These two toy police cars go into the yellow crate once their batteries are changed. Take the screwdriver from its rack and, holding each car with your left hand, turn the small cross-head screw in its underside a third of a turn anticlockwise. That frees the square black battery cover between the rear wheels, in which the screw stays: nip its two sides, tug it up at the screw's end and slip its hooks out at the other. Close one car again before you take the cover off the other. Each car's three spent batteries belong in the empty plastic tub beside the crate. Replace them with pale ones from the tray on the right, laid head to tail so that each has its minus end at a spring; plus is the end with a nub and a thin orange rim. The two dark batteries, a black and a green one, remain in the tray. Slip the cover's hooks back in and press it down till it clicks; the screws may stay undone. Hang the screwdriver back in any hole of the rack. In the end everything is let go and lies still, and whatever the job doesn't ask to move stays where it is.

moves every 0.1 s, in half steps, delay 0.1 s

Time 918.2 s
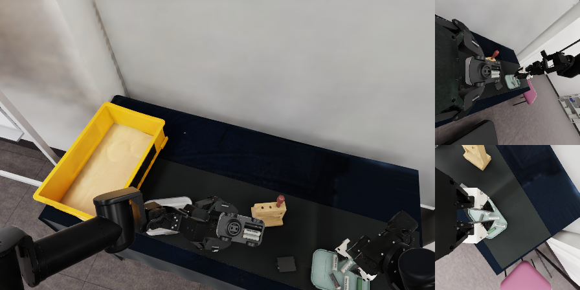C558 R600756303511599510563501422030e595629224 L515719321584555505476544413076e409639271

R504500499
hold
hold
hold
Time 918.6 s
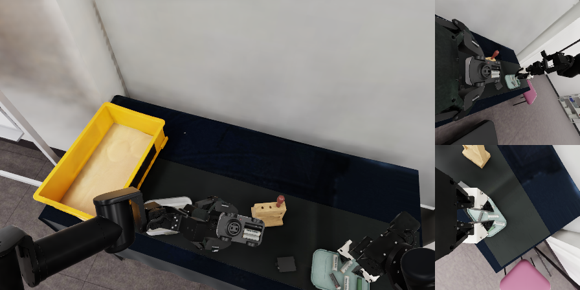C558 R602756303511599509563500422030e595629225 L515719321584555505476544413076e409639271

R501510502500496500500
R501520504500494500500
R504526501498492501500
R504518499
R504514499
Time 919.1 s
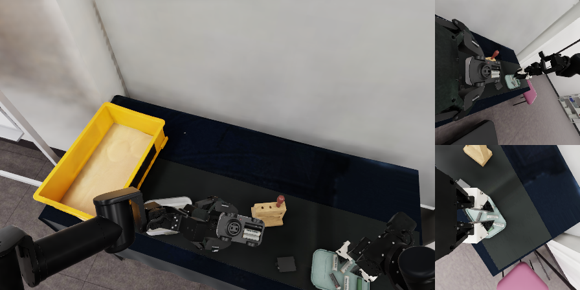C558 R602759303510599509566500425030e593629227 L515719321584555505476544413076e409639271

R502516499
R499518498
R499514498
R500510500
